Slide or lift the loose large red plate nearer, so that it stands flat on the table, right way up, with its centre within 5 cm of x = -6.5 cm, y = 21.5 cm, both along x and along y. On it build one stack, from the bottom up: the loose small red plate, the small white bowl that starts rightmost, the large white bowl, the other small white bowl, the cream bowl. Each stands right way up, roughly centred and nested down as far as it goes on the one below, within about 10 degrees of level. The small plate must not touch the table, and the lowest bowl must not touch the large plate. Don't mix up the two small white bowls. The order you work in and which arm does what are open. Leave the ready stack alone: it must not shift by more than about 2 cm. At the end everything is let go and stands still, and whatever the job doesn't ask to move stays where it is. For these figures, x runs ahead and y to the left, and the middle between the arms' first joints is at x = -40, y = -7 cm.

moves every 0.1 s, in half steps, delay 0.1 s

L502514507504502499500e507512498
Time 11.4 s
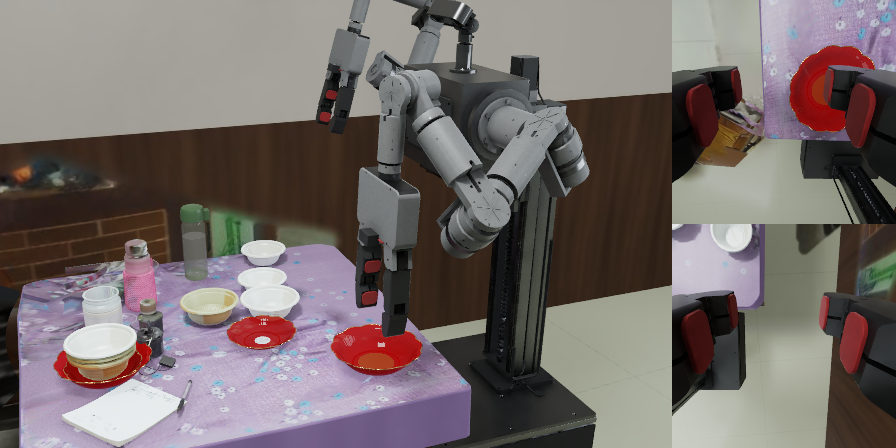C520 R494628831475596493467498594106e582543864 L520673595495600501468498595106e566613569

L512544519511508500500e529540491
L521578531519512501500e554568486
L529594536525514503500e576582485
L533592531522512504500e583576488
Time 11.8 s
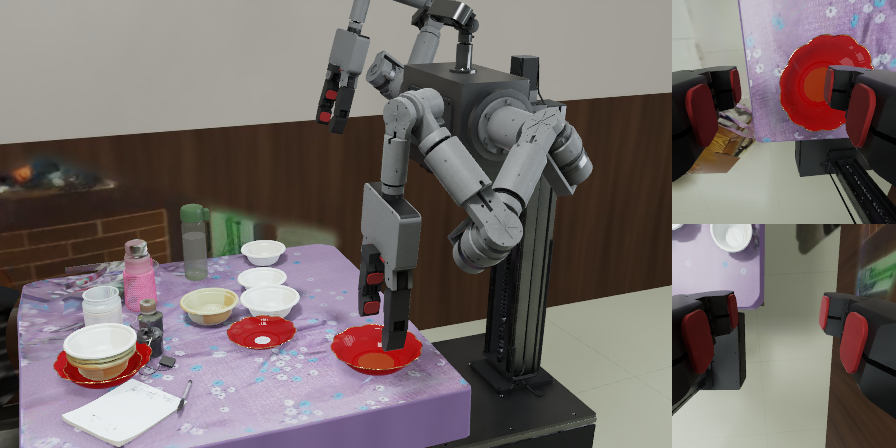C520 R494628831475596493467498594106e582543864 L523687601494599515474484595106e575622567

L533574521516510504500e573556493
L524546511508508501500e548532496
L514520503e517510500
L504504499
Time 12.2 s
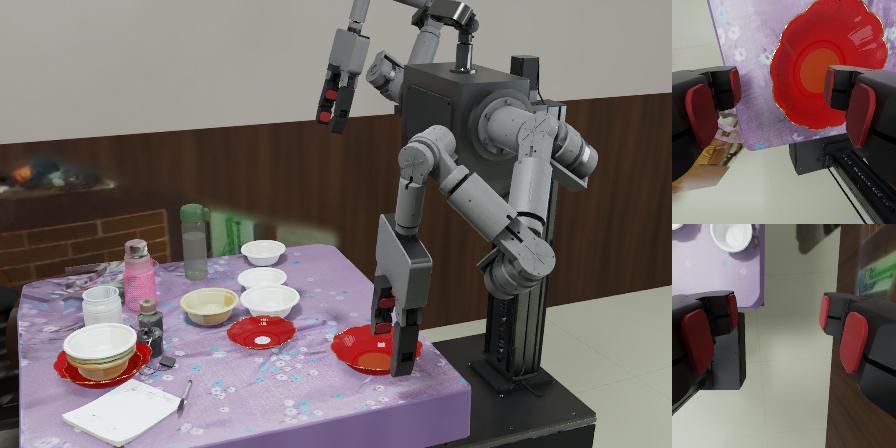C520 R494628831475596493467498594106e582543864 L528698604493597523479476595106e586632566

hold
L504498499
L504498499
L504500499
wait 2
L501510503
L501520503
L499522502
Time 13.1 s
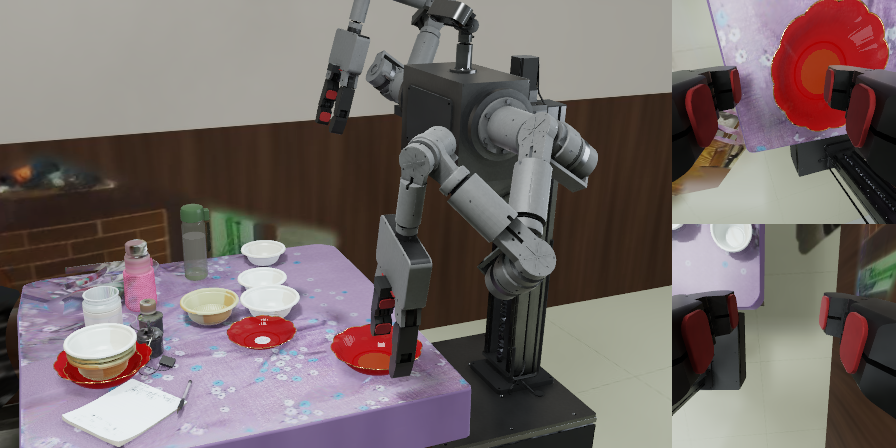C520 R494628831475596493467498594106e582543864 L527699604493597523479476595106e587633566

L499520502
L501516503
L501514503
L499512502
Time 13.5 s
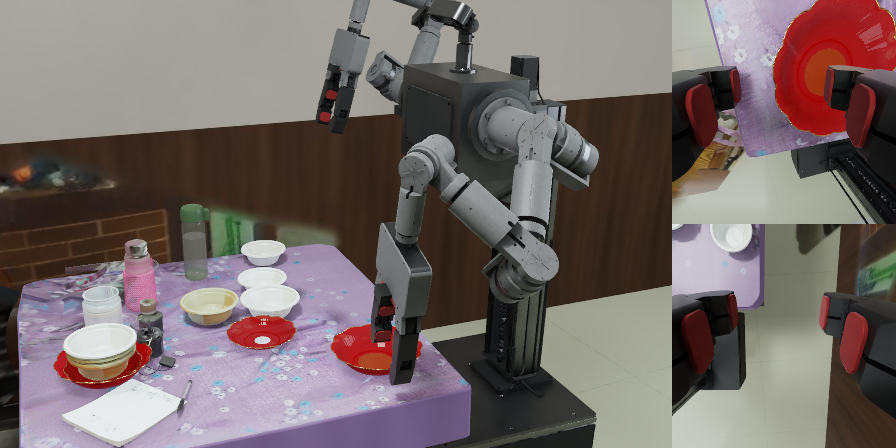C520 R494628831475596493467498594106e582543864 L527702604493597522479477595106e588635567

L499512502
L501512503
L501510503
L500510500
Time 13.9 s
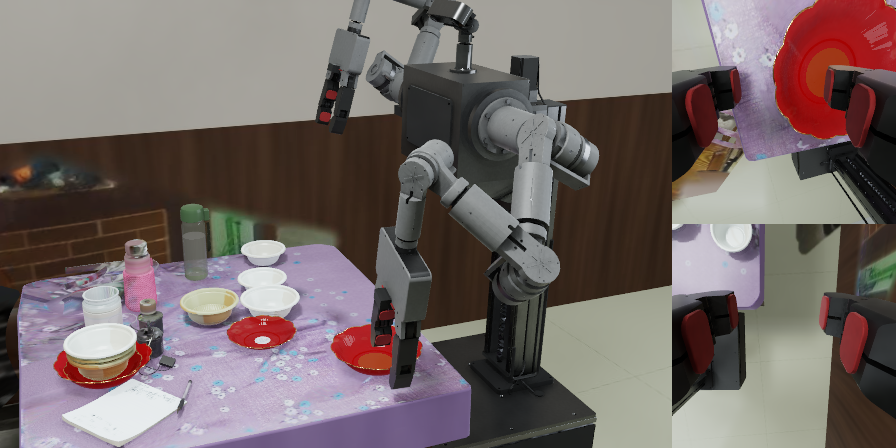C520 R494628831475596493467498594106e582543864 L527705604493597522479477595106e589636567

L500508500
L501508503
L501508503
L500506500
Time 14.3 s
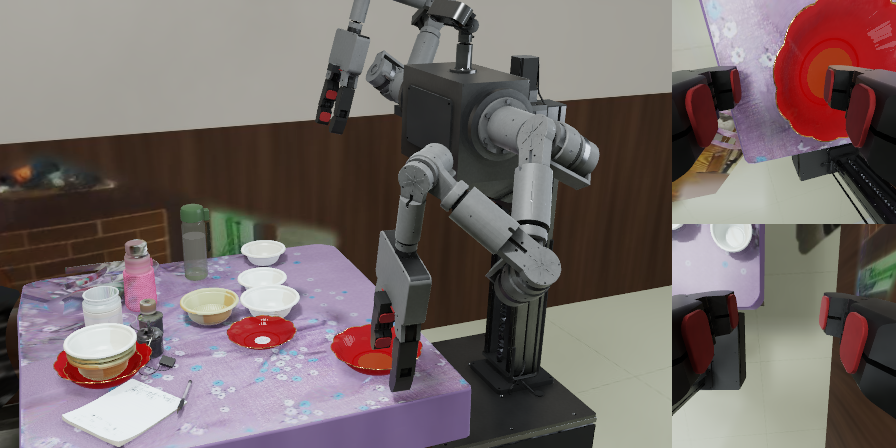C520 R494628831475596493467498594106e582543864 L528707604493597522479477595106e590637567

L500506500
L499506502
L500504500
L500504500
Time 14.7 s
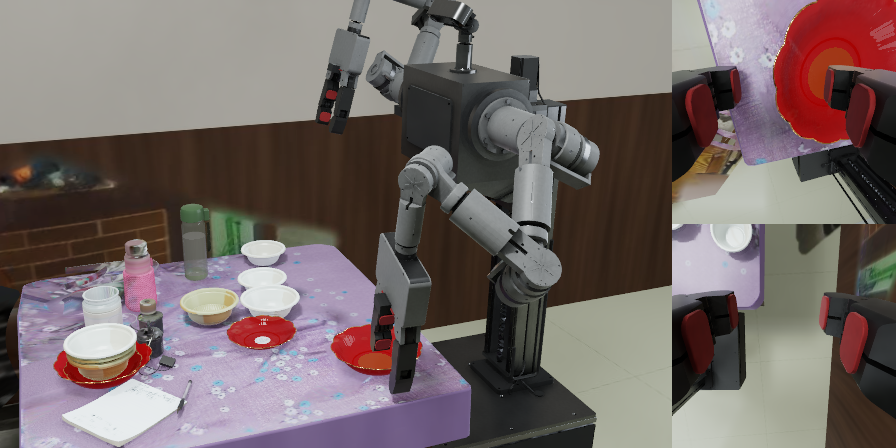C520 R494628831475596493467498594106e582543864 L527708604493597522479477595106e590638568

L501504503
L501504503
L500506500
L500506500
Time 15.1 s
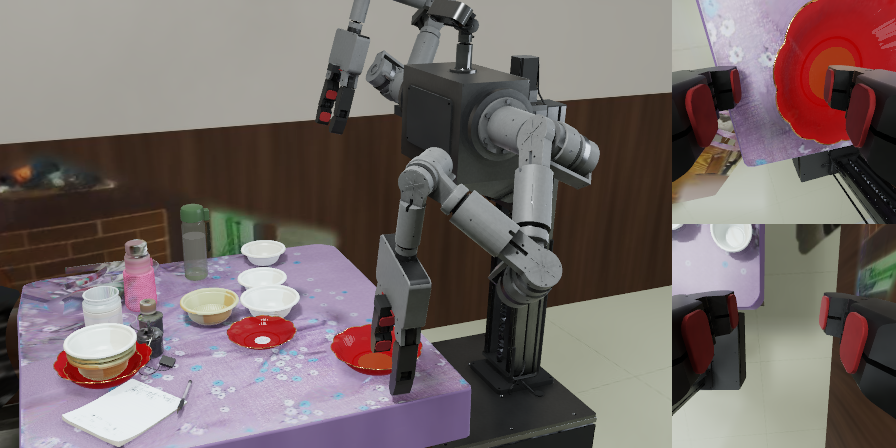C520 R494628831475596493467498594106e582543864 L528709605493597522479477595106e590638568

L500504500
L500504500
L499504502
hold
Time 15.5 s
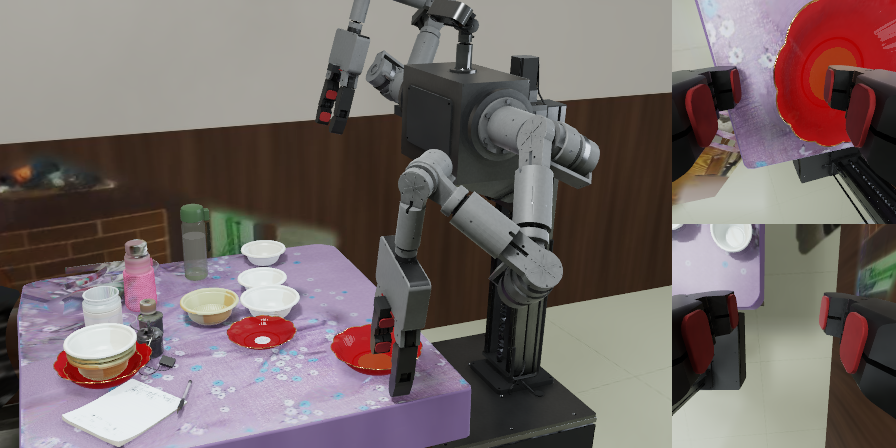C520 R494628831475596493467498594106e582543864 L527710605493597522479477595106e591639568

hold
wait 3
L500502500499500502460
L500502500499500502460
L500500500500500500460
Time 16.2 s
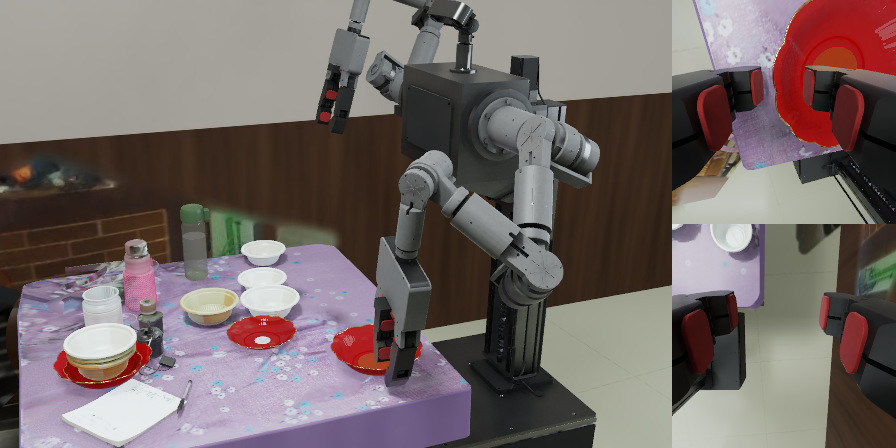C520 R494628831475596493467498594106e582543864 L528710605493597522480477595059e591639568

L500500500500500500460
L500500500500500500492
L500500500500500500484
hold
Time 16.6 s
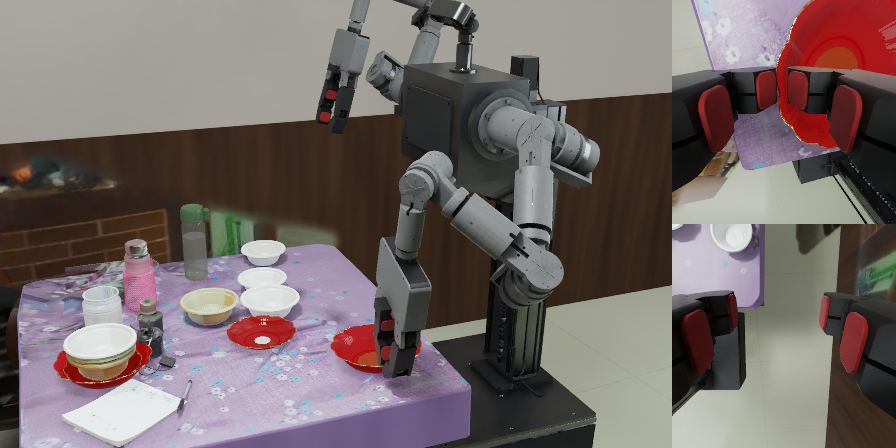C520 R494628831475596493467498594106e582543864 L528710605493597523479476595003e591639568

hold
hold
L499498508504500501498
L497498514508500503498
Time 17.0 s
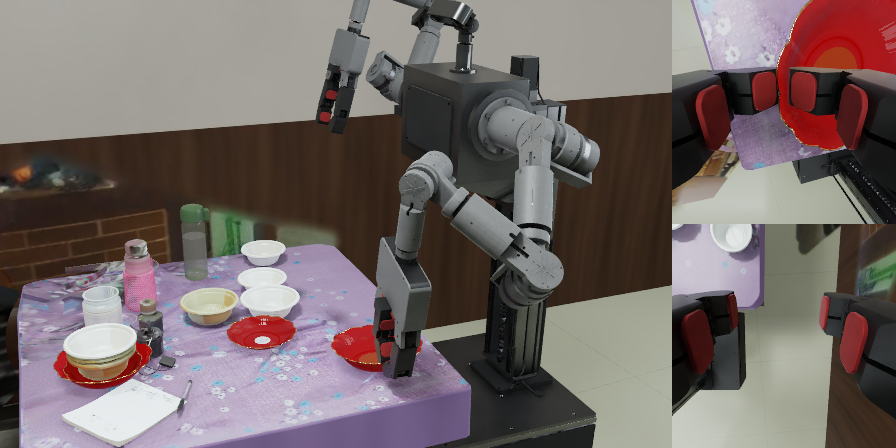C520 R494628831475596493467498594106e582543864 L527710606492597523480476595002e592640568

L495496513508500503498
L497496514506500500498
L497498514506500500498
L496498511506500502498
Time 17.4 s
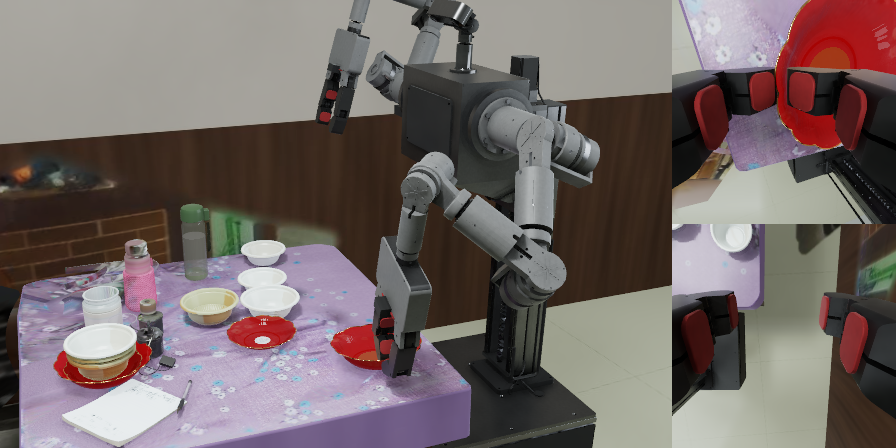C520 R494628831475596493467498594106e582543864 L527710608491596527480471594002e593640569

L495498507
L499500508504498501498
L499498508
L497498508
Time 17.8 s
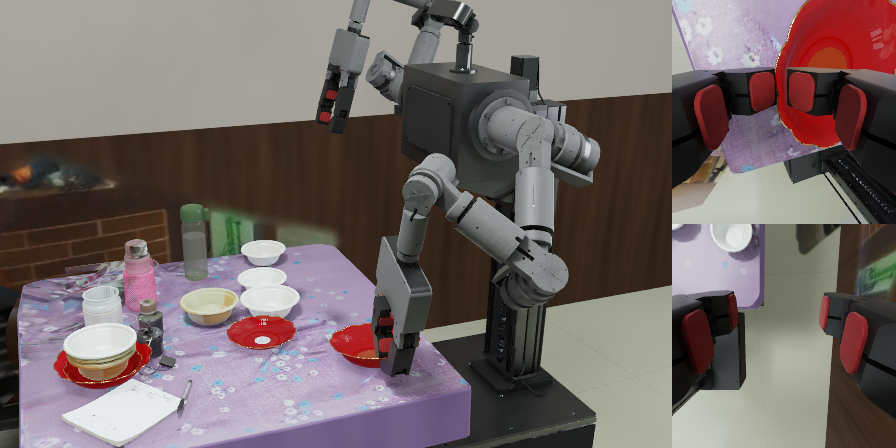C520 R494628831475596493467498594106e582543864 L526709610490595530480468593002e594641569

L497498508504500501498
L498498506
L497498508
L498500506503500499498
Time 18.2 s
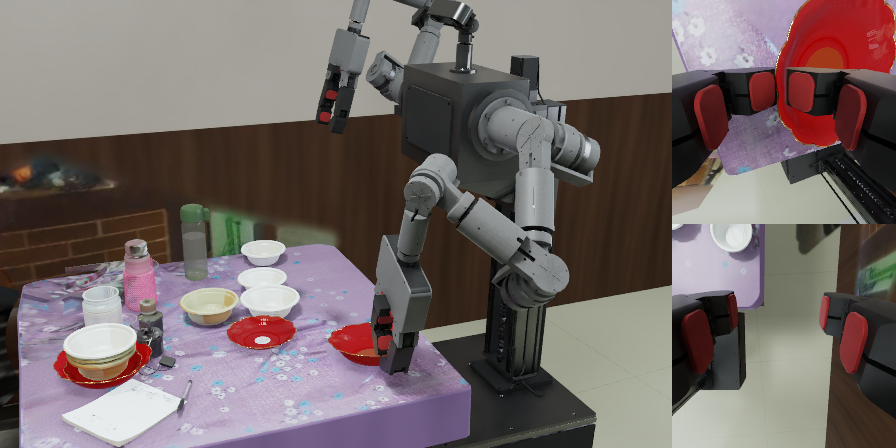C520 R494628831475596493467498594106e582543864 L526709611489594532480467592002e594641569

L499500504
L498498506
L498498506502500501498
L499500504
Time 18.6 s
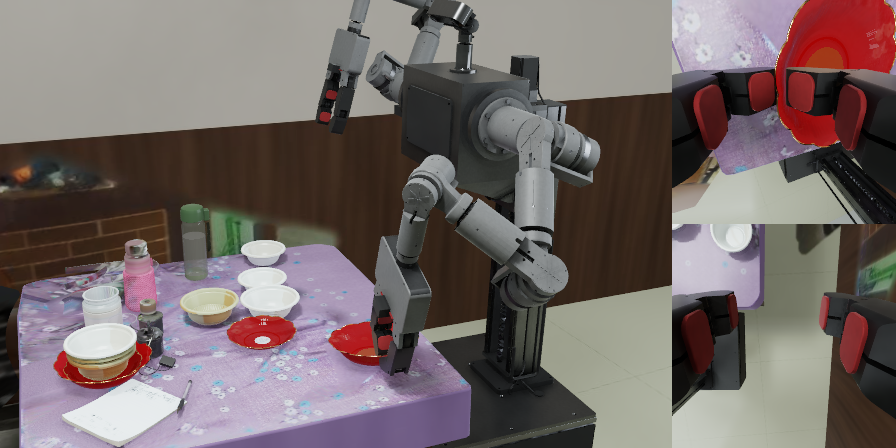C520 R494628831475596493467498594106e582543864 L526709612490594533479466592002e594641569

L501500504
L498498506502500501498
L498498506
L499500504502500501498
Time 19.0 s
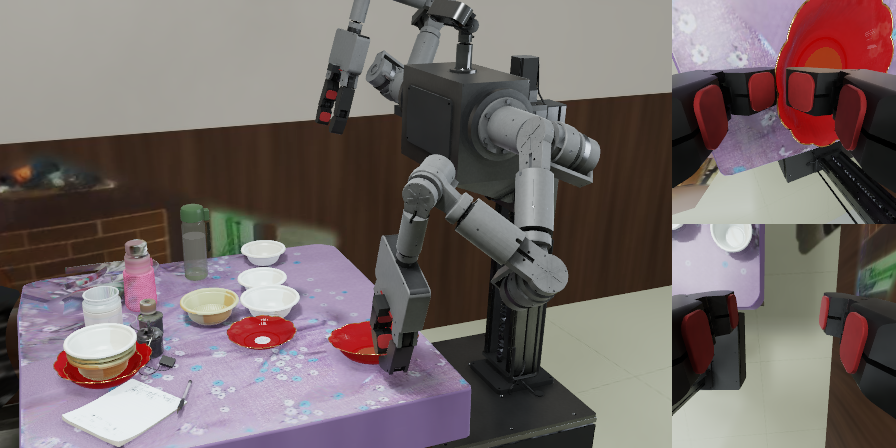C520 R494628831475596493467498594106e582543864 L526709613490593534480465591002e594642569

L499500504
L498498506502500501498
hold
hold
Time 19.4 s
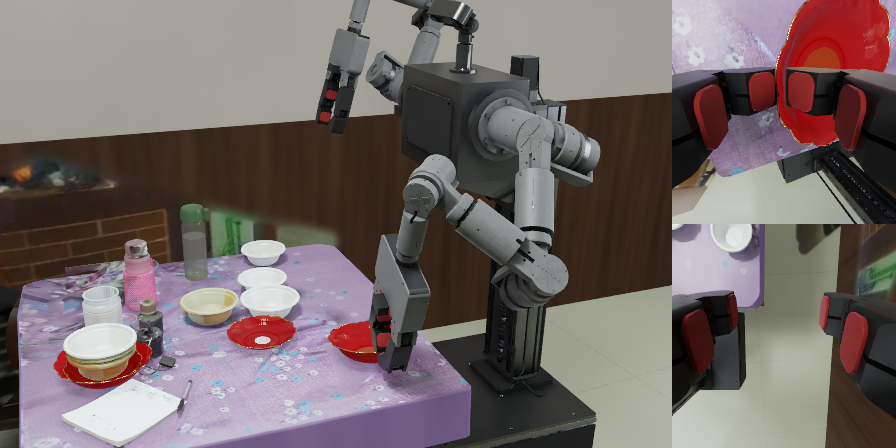C520 R494628831475596493467498594106e582543864 L525708614489593535481463591002e594642569

hold
hold
L500490500500500500540
L500480500500500500540
L502464501500500500540
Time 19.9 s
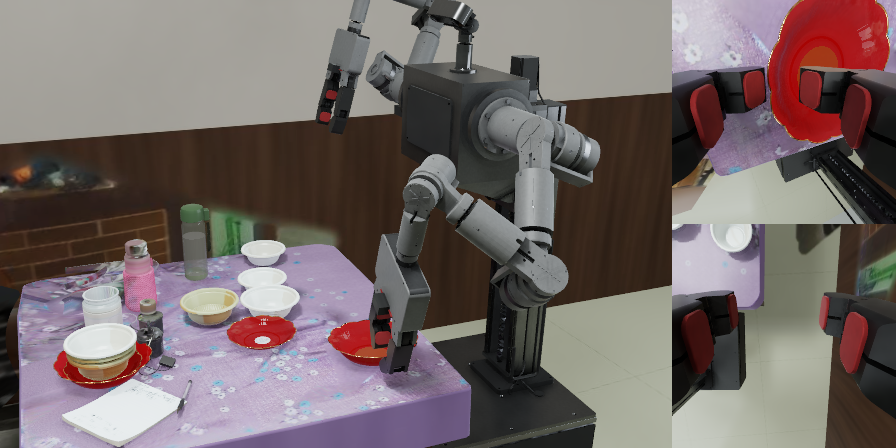C520 R494628831475596493467498594106e582543864 L525708614489593536481463591036e593641569

L500448500500500500540
L500436500500500500540
L500432500500500500528
L501460498500500500513
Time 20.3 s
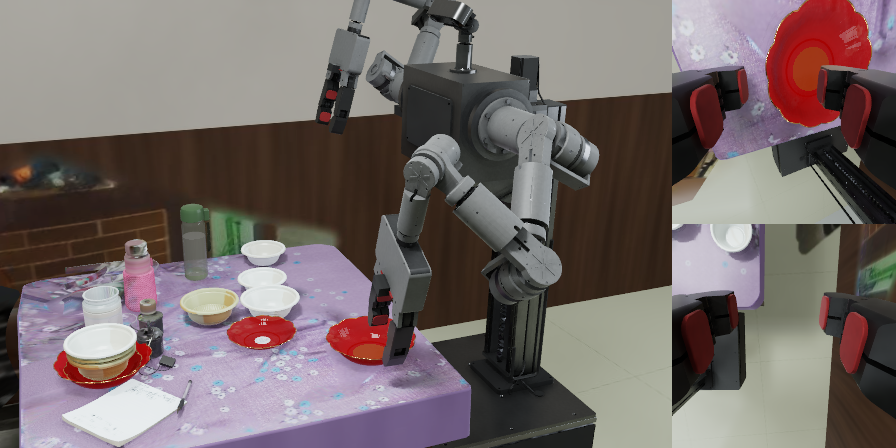C520 R494628831475596493467498594106e582543864 L525696615489593536481463591101e589636567

L498490499
hold
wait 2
L490498503504498501500e499504502
L461496513511496506500e492510510
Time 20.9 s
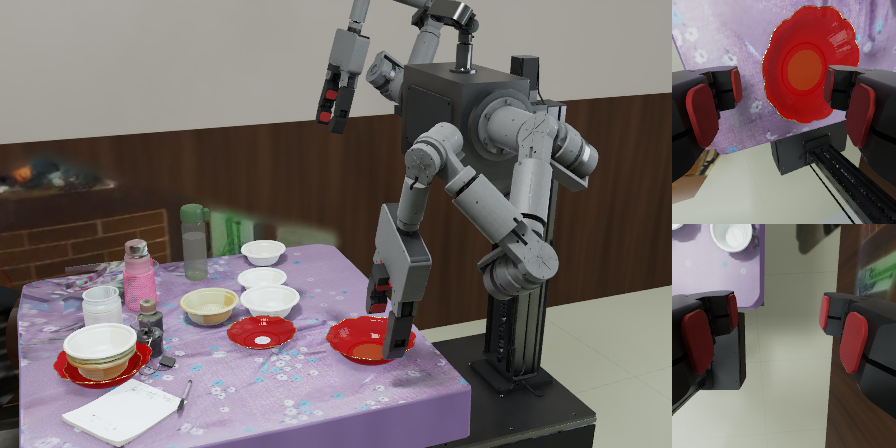C520 R494628831475596493467498594106e582543864 L525692614488593536481462591106e587634567

L422492527518492509500e481516518
L391488535526488511500e469522527
L374488537531486515500e465528536
L364490535532484516500e463530542
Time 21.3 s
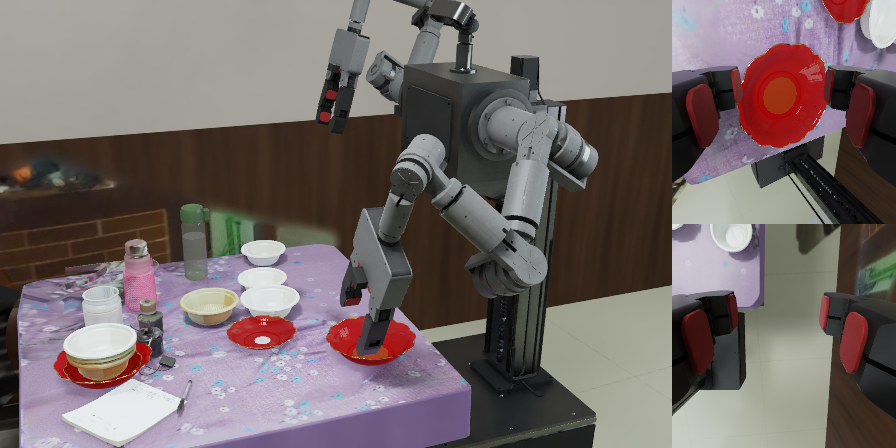C520 R494628831475596493467498594106e582543864 L507691620480585549478447582106e583638571

L366498534531482514500e459526547
L376506531530484511500e459524547
L394512529526486510500e462520546
L416516527521488508500e470516540
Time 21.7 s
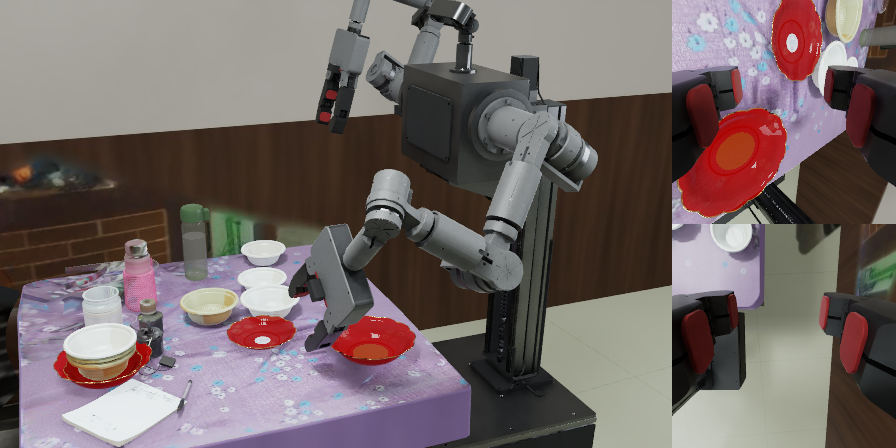C520 R494628831475596493467498594106e582543864 L477692627464568564474427563106e574643581

L441518523516492504500e476510530
L465512515510496502500e485504518
L487504506e495502509
hold
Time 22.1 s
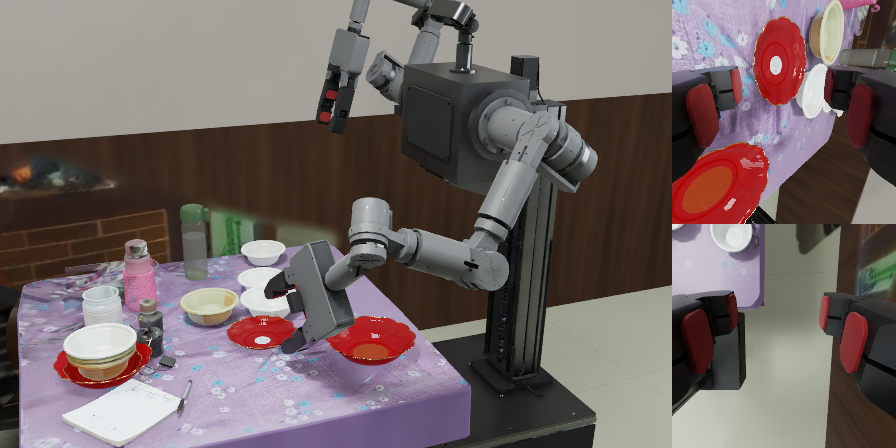C520 R494628831475596493467498594106e582543864 L469695631460562568473421556106e570645586

hold
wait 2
L497512501500500500460
L494522506500500500460
L493526508500500500484
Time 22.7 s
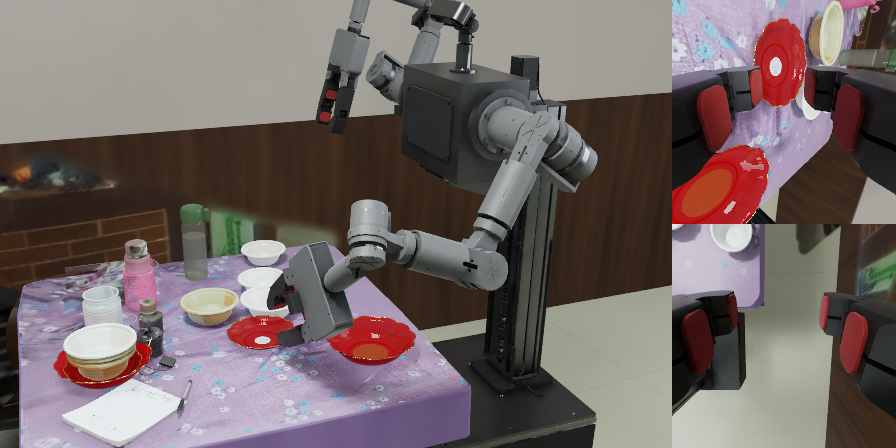C520 R494628831475596493467498594106e582543864 L468695631460561568474421556057e570645587

L494526506500500500493
L494526506500500500511
L493524508
L494524506500498500511
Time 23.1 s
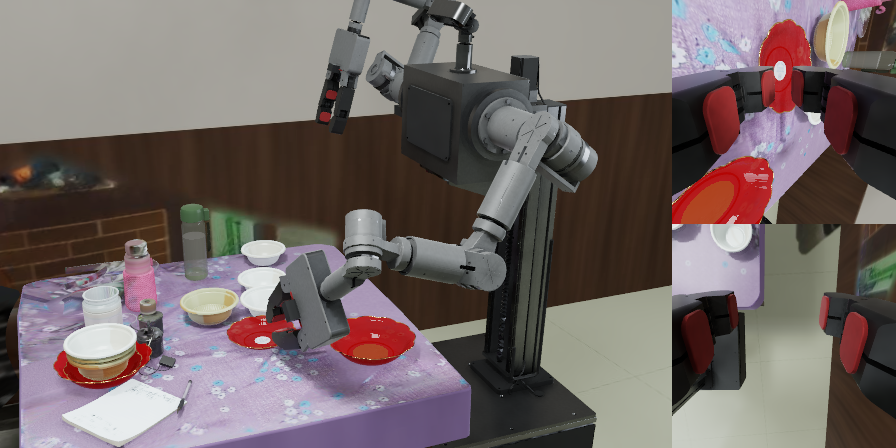C520 R494628831475596493467498594106e582543864 L466700632459561568474421556039e570646588

L497514503500498500506
L499512504
L496514505500500500508
L494516504500500500510
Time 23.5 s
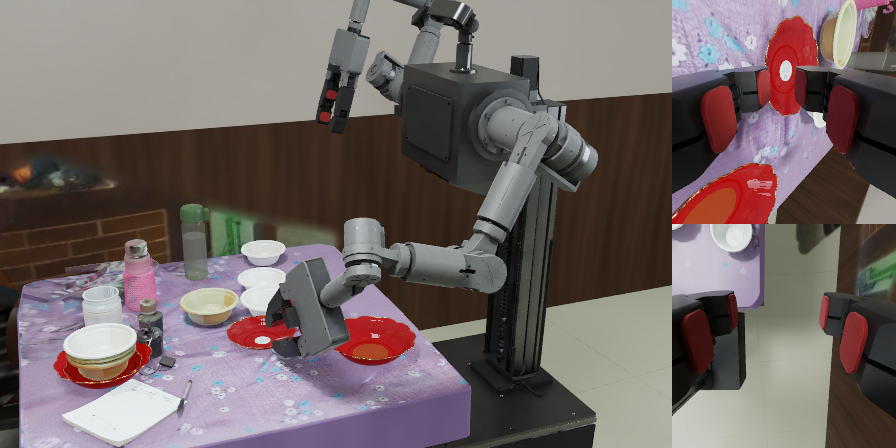C520 R494628831475596493467498594106e582543864 L466705633459561568473421555046e570648589

L496516505
L496514505
L497512503500500500512
L497510503
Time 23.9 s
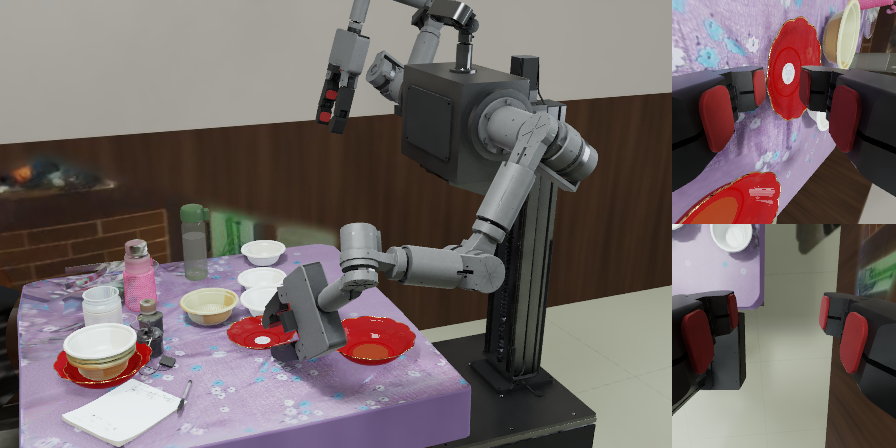C520 R494628831475596493467498594106e582543864 L465707634459561568473421555051e570648590

L497510503
L497510501500500500512
L499506502500500500507
L499504504
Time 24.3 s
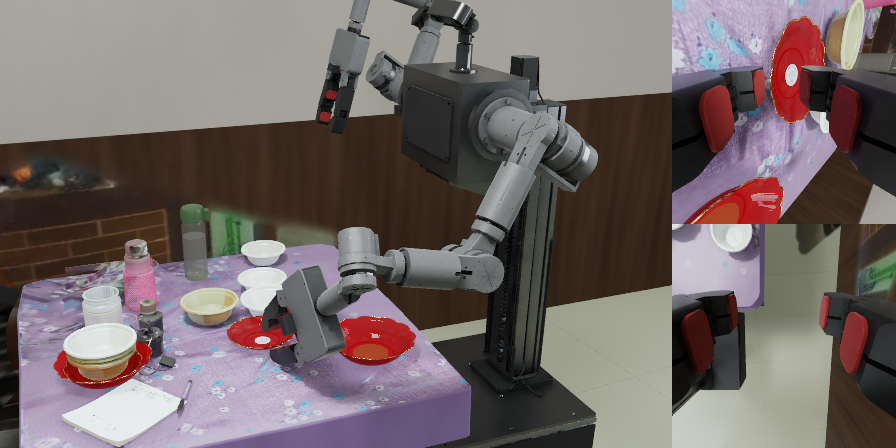C520 R494628831475596493467498594106e582543864 L464709635459561568473421555044e569648591

L499504504500500500509
L499504504500500500511
L499506504
L497504503
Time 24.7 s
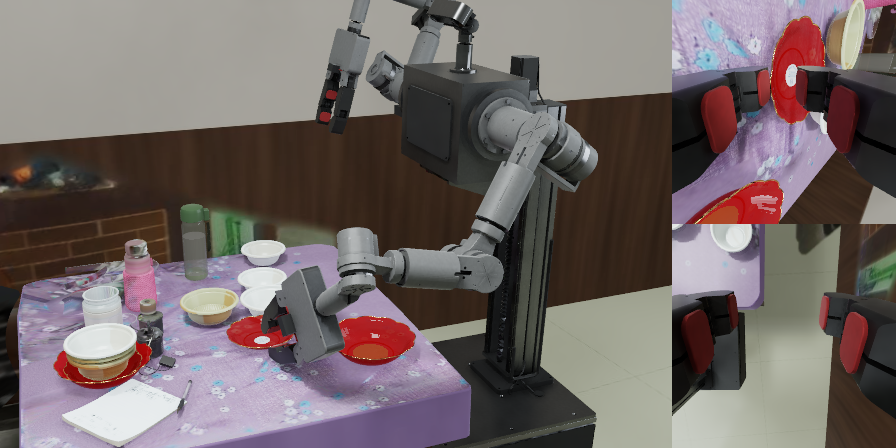C520 R494628831475596493467498594106e582543864 L464710635459561568473421555038e569649591

L499504504500500500513
L499504504
L499504502
L499504502500500500506
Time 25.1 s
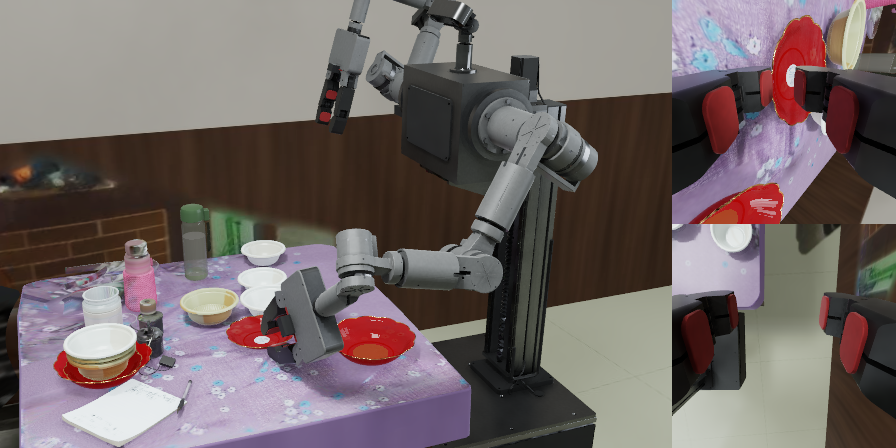C520 R494628831475596493467498594106e582543864 L463711636459561568473421555041e569649592

L499504502500500500506
L497504501
L497504503
L499504504500500500505
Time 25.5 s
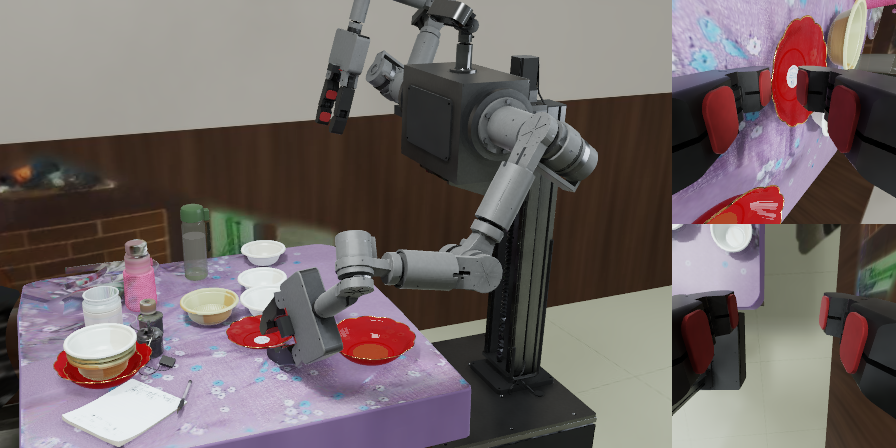C520 R494628831475596493467498594106e582543864 L463711637459561568473421555044e569649592

L499504502
L499504502
hold
hold
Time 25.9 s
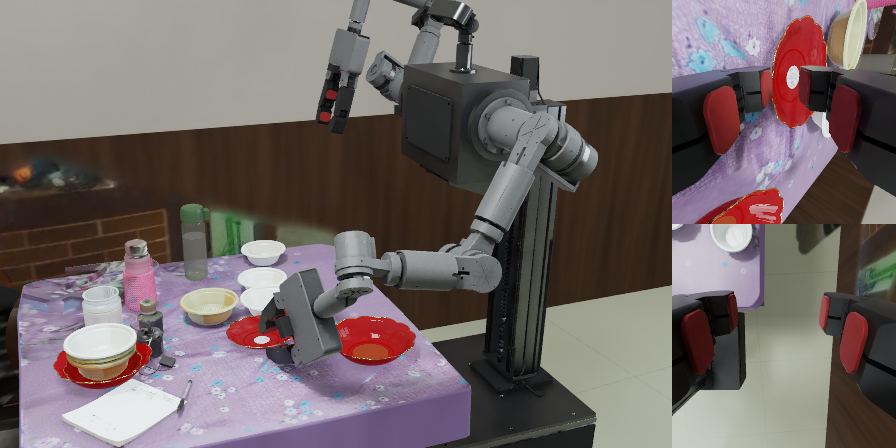C520 R494628831475596493467498594106e582543864 L462712637459561568473421555045e569649592

hold
hold
L500502500498502499460
L500502500498502499460
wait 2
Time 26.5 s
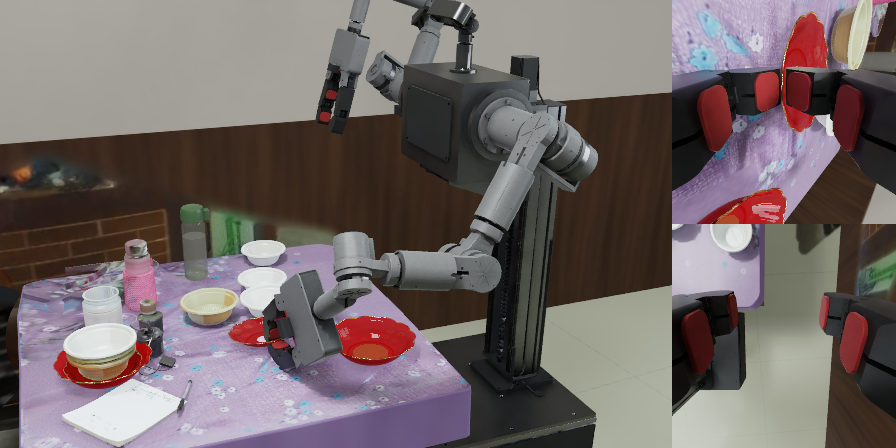C520 R494628831475596493467498594106e582543864 L463713637460562568473421556002e568649592

hold
hold
L500488487
L498476476
